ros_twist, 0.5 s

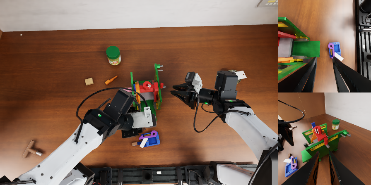R 318 -113 151, 37 86 -35, 89 -44 -13, 23. L 192 22 115, 5 -55 -83, -100 -10 0, 37. Camera 67 31 785, 36 0 -93, -2 -100 -1

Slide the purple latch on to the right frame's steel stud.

right_twist: {linear: {x: 0.001, y: 0.000, z: 0.001}, angular: {x: 0.00, y: -0.01, z: 0.00}}
right_gripper: {position: 0.024}
left_twist: {linear: {x: -0.041, y: -0.032, z: -0.063}, angular: {x: 0.07, y: 0.04, z: 0.01}}
left_gripper: {position: 0.038}
